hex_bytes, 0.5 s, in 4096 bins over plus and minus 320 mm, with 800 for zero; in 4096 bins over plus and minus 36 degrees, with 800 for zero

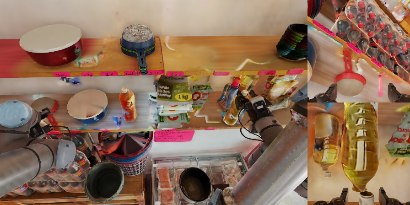R 422 517 538, -4 6 100, -100 0 -4, 54. L -518 594 429, -43 76 48, -74 0 -67, 87. Camera 744, 1 74 68, 100 -1 0

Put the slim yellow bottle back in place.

7D78026487FF7EF809000800800800800800800014
